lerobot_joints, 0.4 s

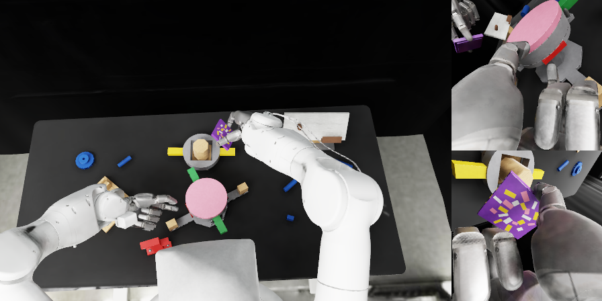R joints 124 -10 -66 69 -1 -1 -12, 600 -78 158, -8 48 -87, -81 47 33, 69, tips -65 -52 201, -64 -136 200, -30 -76 98, -10 -80 91, 9 -86 81. L joints 104 -43 -47 85 39 16 -29, 414 100 112, -13 -99 -3, -15 5 -99, 36, tips -47 74 194, -46 118 194, -25 80 97, -5 82 92, 13 87 82. Camera 69 -34 1240, 41 -3 -91, -10 -99 -2
{"right_j1.pos": 123.9, "right_j2.pos": -10.2, "right_j3.pos": -65.8, "right_j4.pos": 69.2, "right_j5.pos": -1.0, "right_j6.pos": -1.4, "right_j7.pos": -12.1, "right_grip.pos": 72, "right_thumb_x.pos": -64.9, "right_thumb_y.pos": -52.1, "right_thumb_z.pos": 200.8, "right_index_x.pos": -63.8, "right_index_y.pos": -136.4, "right_index_z.pos": 200.1, "right_middle_x.pos": -30.0, "right_middle_y.pos": -75.8, "right_middle_z.pos": 98.0, "right_ring_x.pos": -9.8, "right_ring_y.pos": -79.9, "right_ring_z.pos": 91.5, "right_little_x.pos": 9.1, "right_little_y.pos": -86.0, "right_little_z.pos": 81.1, "left_j1.pos": 103.5, "left_j2.pos": -42.9, "left_j3.pos": -47.1, "left_j4.pos": 84.9, "left_j5.pos": 38.6, "left_j6.pos": 16.3, "left_j7.pos": -29.4, "left_grip.pos": 36, "left_thumb_x.pos": -47.4, "left_thumb_y.pos": 73.8, "left_thumb_z.pos": 193.9, "left_index_x.pos": -46.5, "left_index_y.pos": 118.0, "left_index_z.pos": 194.3, "left_middle_x.pos": -24.8, "left_middle_y.pos": 79.9, "left_middle_z.pos": 96.5, "left_ring_x.pos": -5.0, "left_ring_y.pos": 82.0, "left_ring_z.pos": 91.7, "left_little_x.pos": 13.4, "left_little_y.pos": 87.2, "left_little_z.pos": 81.7}

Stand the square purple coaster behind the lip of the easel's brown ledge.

{"right_j1.pos": 131.3, "right_j2.pos": -15.6, "right_j3.pos": -77.4, "right_j4.pos": 77.6, "right_j5.pos": 20.6, "right_j6.pos": -12.0, "right_j7.pos": -4.4, "right_grip.pos": 58, "right_thumb_x.pos": -64.9, "right_thumb_y.pos": -52.1, "right_thumb_z.pos": 200.8, "right_index_x.pos": -63.4, "right_index_y.pos": -135.8, "right_index_z.pos": 200.2, "right_middle_x.pos": -30.0, "right_middle_y.pos": -75.8, "right_middle_z.pos": 98.1, "right_ring_x.pos": -9.8, "right_ring_y.pos": -79.9, "right_ring_z.pos": 91.5, "right_little_x.pos": 9.1, "right_little_y.pos": -86.0, "right_little_z.pos": 81.1, "left_j1.pos": 103.5, "left_j2.pos": -42.9, "left_j3.pos": -47.1, "left_j4.pos": 84.9, "left_j5.pos": 38.6, "left_j6.pos": 16.3, "left_j7.pos": -29.4, "left_grip.pos": 39, "left_thumb_x.pos": -47.1, "left_thumb_y.pos": 74.6, "left_thumb_z.pos": 193.6, "left_index_x.pos": -46.5, "left_index_y.pos": 118.0, "left_index_z.pos": 194.3, "left_middle_x.pos": -24.8, "left_middle_y.pos": 79.9, "left_middle_z.pos": 96.5, "left_ring_x.pos": -5.0, "left_ring_y.pos": 82.0, "left_ring_z.pos": 91.7, "left_little_x.pos": 13.4, "left_little_y.pos": 87.2, "left_little_z.pos": 81.7}
